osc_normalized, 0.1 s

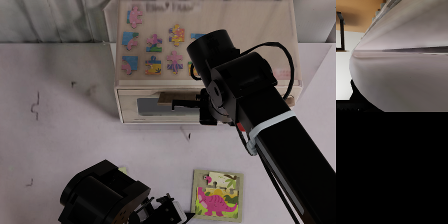R 386 -103 244, 25 -2 -97, 9 100 0, 6. L 262 -49 12, 40 -84 -37, 90 43 1, 0. Camera 7 3 1112, 41 -1 -91, -3 -100 0

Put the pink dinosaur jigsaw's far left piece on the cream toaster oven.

[0.041, -0.008, -0.006, 0.000, 0.000, 0.000, 1.00, 0.000, 0.000, 0.000, 0.000, 0.000, 0.000, 1.00]
